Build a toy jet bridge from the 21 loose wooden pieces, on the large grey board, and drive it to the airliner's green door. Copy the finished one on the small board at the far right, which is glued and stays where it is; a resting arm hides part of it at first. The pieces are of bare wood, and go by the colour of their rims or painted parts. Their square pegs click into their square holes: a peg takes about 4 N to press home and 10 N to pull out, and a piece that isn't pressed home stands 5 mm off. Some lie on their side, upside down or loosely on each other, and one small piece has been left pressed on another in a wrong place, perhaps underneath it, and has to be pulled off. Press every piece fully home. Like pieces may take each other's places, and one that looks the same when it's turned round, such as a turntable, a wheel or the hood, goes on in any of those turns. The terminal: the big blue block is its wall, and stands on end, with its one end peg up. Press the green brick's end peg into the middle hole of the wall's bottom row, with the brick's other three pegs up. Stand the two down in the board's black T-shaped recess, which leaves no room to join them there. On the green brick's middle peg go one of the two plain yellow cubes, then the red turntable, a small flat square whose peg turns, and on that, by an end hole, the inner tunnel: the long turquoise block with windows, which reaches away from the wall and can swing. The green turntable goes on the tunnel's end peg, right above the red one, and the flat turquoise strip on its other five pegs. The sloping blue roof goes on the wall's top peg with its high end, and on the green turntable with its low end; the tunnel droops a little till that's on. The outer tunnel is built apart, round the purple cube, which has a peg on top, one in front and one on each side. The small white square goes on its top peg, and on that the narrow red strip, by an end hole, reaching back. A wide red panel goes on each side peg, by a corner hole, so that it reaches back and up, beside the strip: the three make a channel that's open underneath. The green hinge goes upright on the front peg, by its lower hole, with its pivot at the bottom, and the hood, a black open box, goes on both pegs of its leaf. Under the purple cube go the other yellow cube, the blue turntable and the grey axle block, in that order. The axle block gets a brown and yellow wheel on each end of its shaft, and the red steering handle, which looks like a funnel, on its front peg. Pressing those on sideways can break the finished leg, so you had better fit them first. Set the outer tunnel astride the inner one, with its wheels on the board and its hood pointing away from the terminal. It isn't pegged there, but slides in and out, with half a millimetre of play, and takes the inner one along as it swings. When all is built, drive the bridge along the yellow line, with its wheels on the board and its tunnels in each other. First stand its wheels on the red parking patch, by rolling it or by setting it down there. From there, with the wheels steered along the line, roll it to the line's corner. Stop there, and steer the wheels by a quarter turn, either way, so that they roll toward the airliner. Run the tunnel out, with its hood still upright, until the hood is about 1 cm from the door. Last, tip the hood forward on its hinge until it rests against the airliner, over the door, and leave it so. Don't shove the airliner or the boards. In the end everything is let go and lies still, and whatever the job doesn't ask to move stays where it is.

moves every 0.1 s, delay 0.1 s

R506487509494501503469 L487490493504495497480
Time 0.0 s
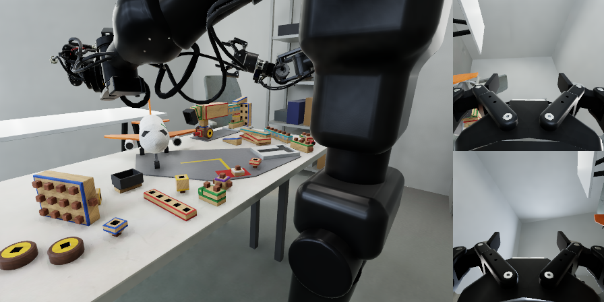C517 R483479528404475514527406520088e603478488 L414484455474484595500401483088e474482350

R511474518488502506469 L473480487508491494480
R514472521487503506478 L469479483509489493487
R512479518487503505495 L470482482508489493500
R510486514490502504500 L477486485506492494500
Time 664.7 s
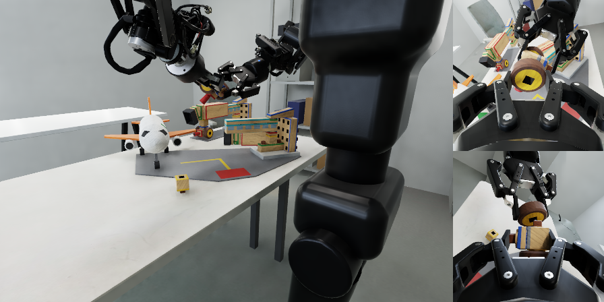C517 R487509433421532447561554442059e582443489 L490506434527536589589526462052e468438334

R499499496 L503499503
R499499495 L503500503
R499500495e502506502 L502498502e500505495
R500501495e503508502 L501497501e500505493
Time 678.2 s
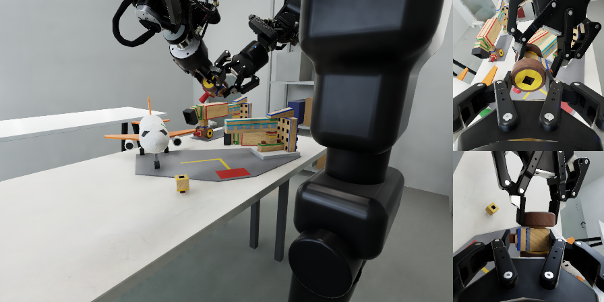C517 R486511433425560472565559452059e578429483 L492505436525552581586526456052e469435333

R500496492 L504499501
R499496492 L504499501
R499496492 L504499501
R500496492 L504499501
R500496492 L504499502
R499496493 L504499502
R499496493 L504499501
R499496493 L504499502
R499496493 L503499502
R499496493 L503499502
R500497495499499500490 L502499501
R500499498 L501500500
R501500501500500500490 L500500500
R501501503500501500490 L499500499500500500490
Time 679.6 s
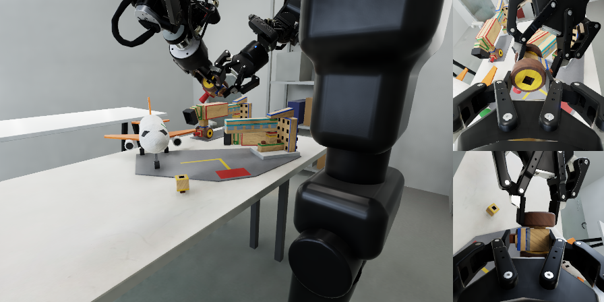C517 R486511433425559471565559452059e578429483 L492505436526552581586526456052e469435332

R501502503
R501502503
R501502503
R501502504
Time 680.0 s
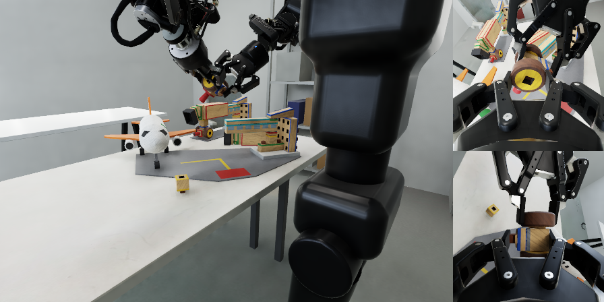C517 R486510433425559471565559452059e578429483 L492505436526552581586526456052e469435332

R501502504
R501502503
R501502503
R500502503
R500502503
R501502503
R501503503
R500502503
R500502503
R501502503
R501501501
R500500500 L500500500
L500500500499500500521
L500501500500500500521
R510493509494498500490 L497496490501501500518
R519485517488496500490 L497493479501503500500
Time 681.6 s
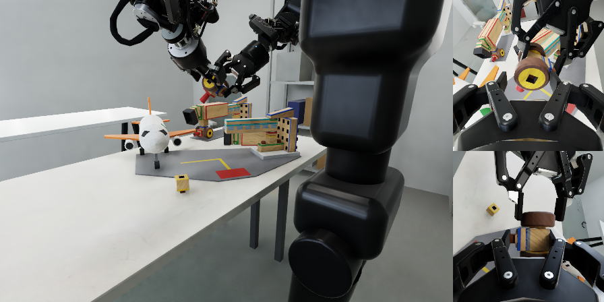C517 R488510432426559467567557452059e581429484 L491504435526552582586526456071e469435331

R513489520492499500490 L496494484
R507495515492500500490 L502511496503506499476
R510497508488497499490 L508528502506511499476
R508500511489498499490 L507533500504509499484
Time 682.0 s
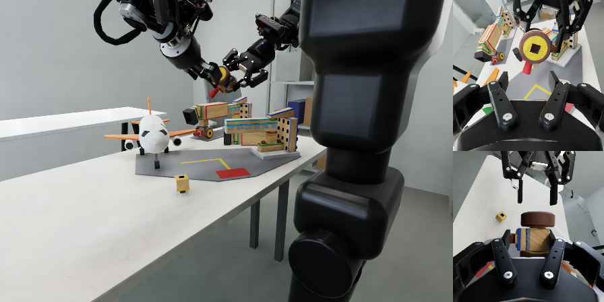C517 R495507437429553454570547446059e589432488 L490508431533546582581530450050e469439331

R505506507488497500490 L511531504503508498500
R505511503487496499490 L512529508503507498500
R504513504490498499490 L513525508502505498500
R499513498494499500490 L509512504501503499500e498517504
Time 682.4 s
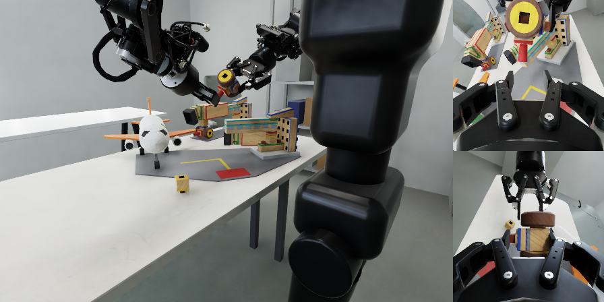C517 R497509438431546443573538443059e590437490 L492518433539543582578531446048e466446336

R496514494496499500490 L506503502e500511496
R495512492497498500490 L503500500
R495509494 L502501499
R496506495498499500490e499515502 L503501499
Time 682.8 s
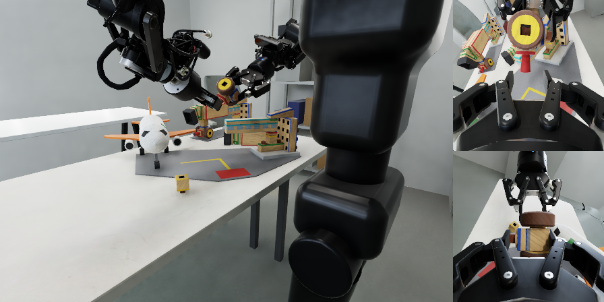C517 R496515435433544440574535443059e587443491 L493519433540542581578531446048e466449337

R496505496e501515502 L503500500
R496504497498500501490 L503500500
R496505497 L502500500e500506495
R496504496498500501490 Le500507494
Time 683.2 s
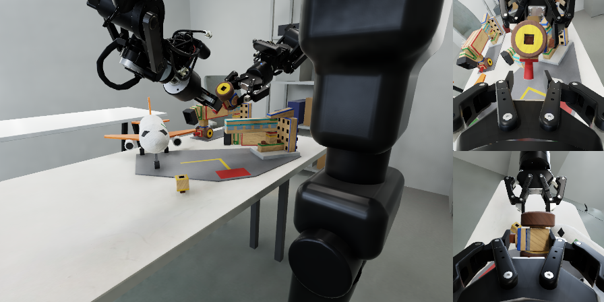C517 R496517433434543439575534443059e587447491 L494518433541542581577531445048e466449336

R496502497
R497500499
R497498500e502504501
R497498501e503504501
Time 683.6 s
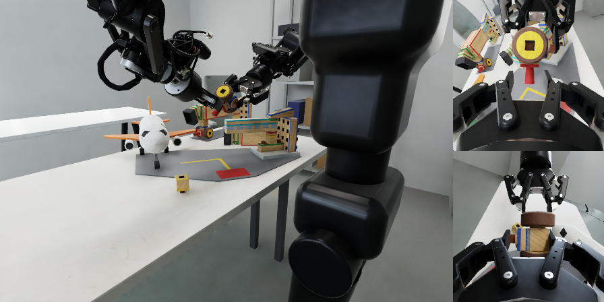C517 R495518432434542438575533442059e586449491 L494518433540542581578531445048e466451335

R498498502
R499499501
hold
hold
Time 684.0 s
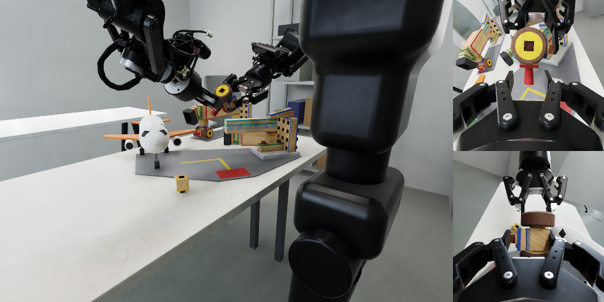C517 R495518433433541438574533442059e586449491 L494519433540542581578531445048e466451335

hold
hold
hold
hold
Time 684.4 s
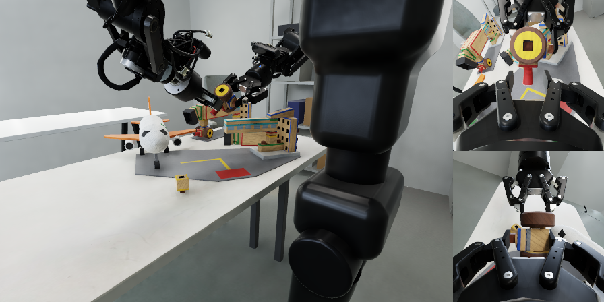C517 R494518433433541438574534442059e587449491 L494519433540542581578531445048e466451336

L504503507
L507506512
L508506512499500500500
L506506510
L505504510
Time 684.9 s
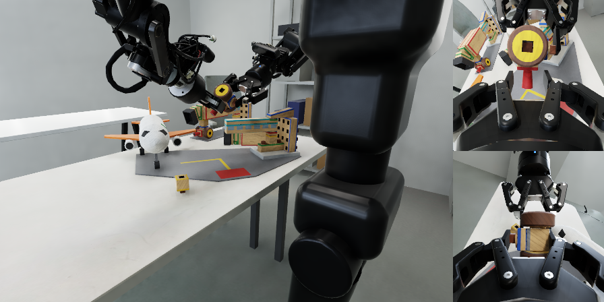C517 R494518433433541438574534442059e587449491 L496521437540544581578530445048e466453339

L505503509
L504503507
L502502505
L502502505
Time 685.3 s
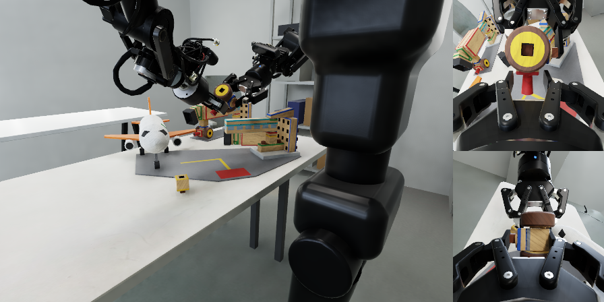C517 R494518433433541438574534442059e587449491 L497522439540543581578530445048e466454341

L503503506
L504503506
L502501504500501500460
L501500502500501500460
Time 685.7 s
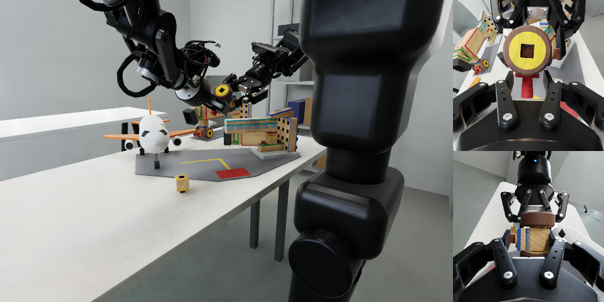C517 R494518433433541438574534442059e587449491 L498523441540544580578530445037e466455342

L500500502500500500463e500504497
L501499501500500500469e500504497
L501499501500500500469
L501499501500500500469
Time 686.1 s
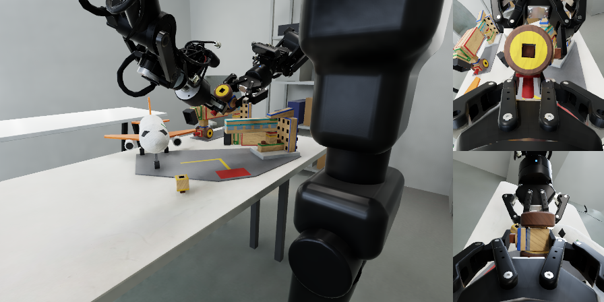C517 R495518433433542438574534442059e587449491 L498523441540544580577530445031e466456342

hold
hold
hold
hold
R500500500500499500521
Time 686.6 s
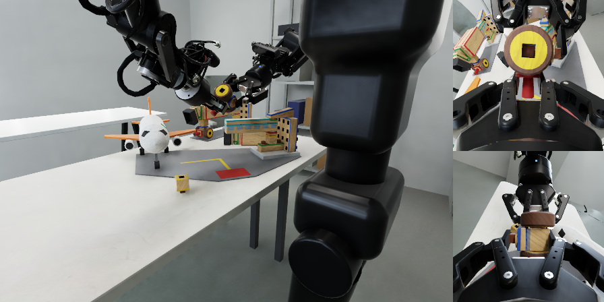C517 R495518433433541438574534442059e587449491 L498523441540544580578530445031e466456342

R500499500500499500521
R506496506500500499518 L500511498493500501490
R512493513 L497524496485500502490
R516491519 L497527496483500503490
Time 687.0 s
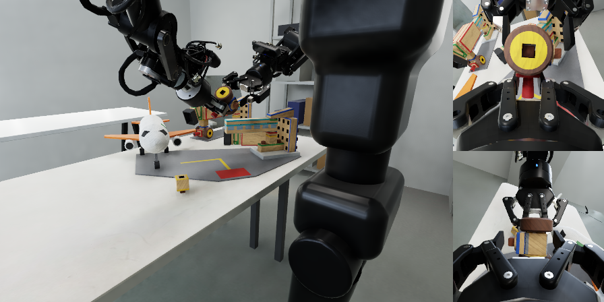C517 R497516434434541438575533443078e589448492 L498528440540553575577525442031e466455345

R518490519e526496506 L496526497483500504490
R511494513e519501504 L496525495483500504490
R503498507 L495524495484500505490
R502501502 L495524494484499506490
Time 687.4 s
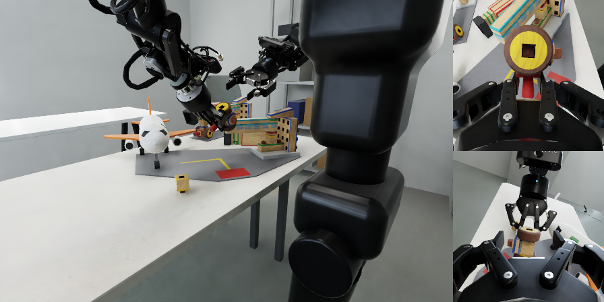C517 R501513438434541438575533442078e595447493 L496539438536571560577515437031e467454352

R502502502 L495523494484499506490
R501502502 L494521494484499506490
R501501502 L493520493484499507490
L493520493484498508490
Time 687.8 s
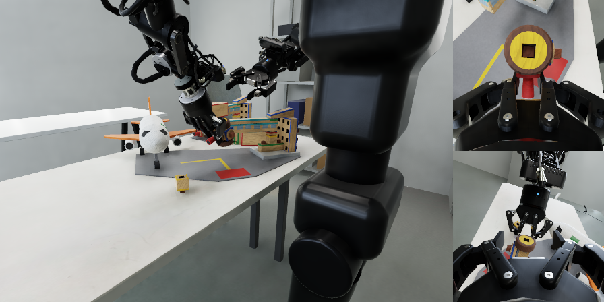C517 R501513439434542438575533442078e596447493 L494549435527586542577507437031e469453361

Re505506501 L493520493484498508490
Re505506501 L492520493485498508490
L493519494488498508490
L495514496492499505490
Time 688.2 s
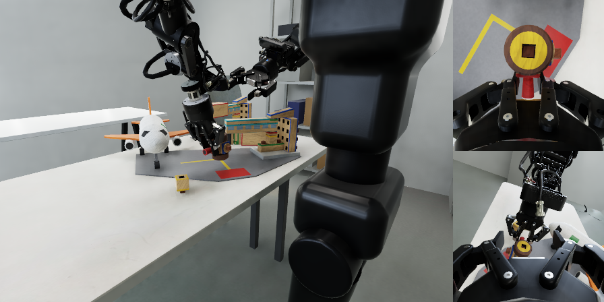C517 R501513439434542438575533442078e597448493 L491558432516596524579502439031e472454370

L497512499496500502490
L497512499
L499512498
L499510499
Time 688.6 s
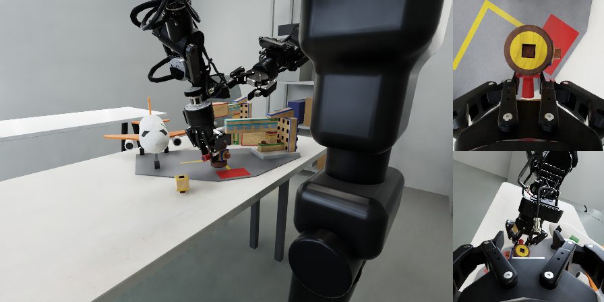C517 R501513439434542438575533442078e597448493 L491563431514597521579501438031e475457374

L498508499e503502506
L498507499e503502505
L497507500
L497508501
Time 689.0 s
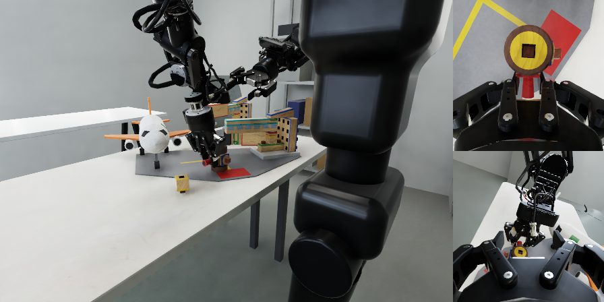C517 R501513439434542438575533442078e597449493 L491566431514597521579501439031e475458375

L498506500
Re503505501 L498502499
Re503505501 L498501498
L498501498
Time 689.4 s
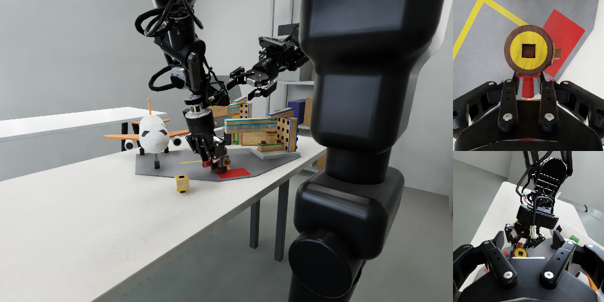C517 R501513439434542438575533442078e597449493 L491567432514597521579502439031e476459375

L498501498
L498501498
L498501498
L499501498
L499501498
hold
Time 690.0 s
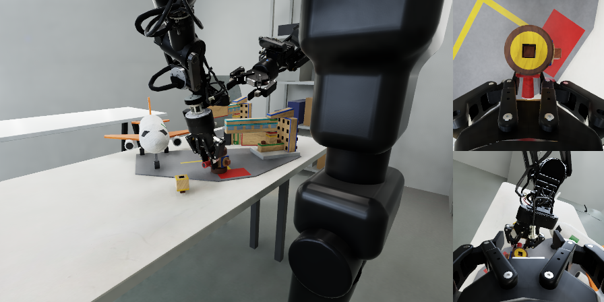C517 R501513439434542438575533442078e598449493 L491567432514597521579502438031e476459375

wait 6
L499501499499500501521
L499501499499500501521
L499500499500500501518
L501499502
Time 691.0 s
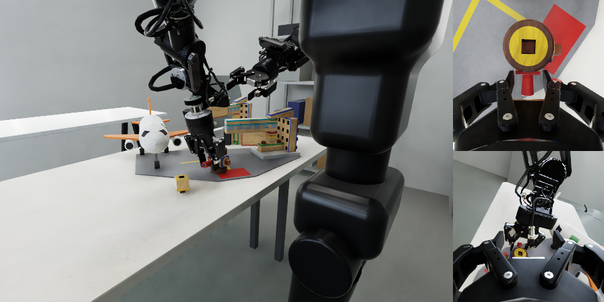C517 R501513439434542438575533442078e598450493 L490567431513597520579502438050e476459376

L501499502
L500499502
hold
L499483499501499499500
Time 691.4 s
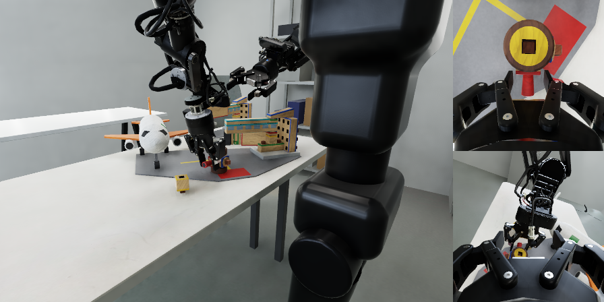C517 R501513439434542438575533442078e598450493 L490567431513597520579502439050e475458374

L499466496502499498500
L496474493507496495507
L497491490512493492507
L497502486513491491505
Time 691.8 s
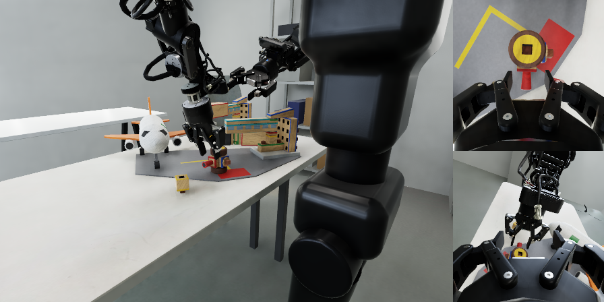C517 R501513439434542438575533442078e598450493 L490558430519593531581502442055e471454366

L498503486513490491500
L497502486513488492500
L497502485512487492500
L495502485511487493500
